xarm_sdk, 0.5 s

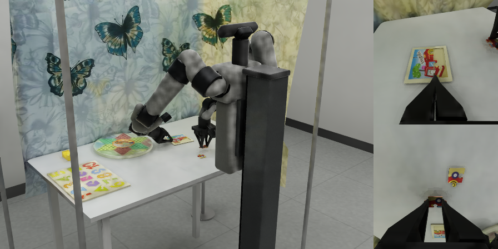R 286 -100 31, 0 -1 -100, 20 98 -1, 27. L 461 -40 16, -14 -82 -55, -98 21 -6, 0. Camera -1113 1165 818, 72 -60 -34, -64 -77 0
right.set_servo_cartesian([286.0, -100.4, 31.4, -179.6, 0.3, 168.6])
right.set_gripper_position(259)
left.set_servo_cartesian([460.7, -40.4, 16.3, -173.9, -56.4, -107.2])
left.set_gripper_position(0)

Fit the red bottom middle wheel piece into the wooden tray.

right.set_servo_cartesian([357.0, -98.5, 29.4, -179.9, 0.4, 169.0])
right.set_gripper_position(209)
left.set_servo_cartesian([449.8, -31.7, -4.4, -178.5, -54.9, -102.9])
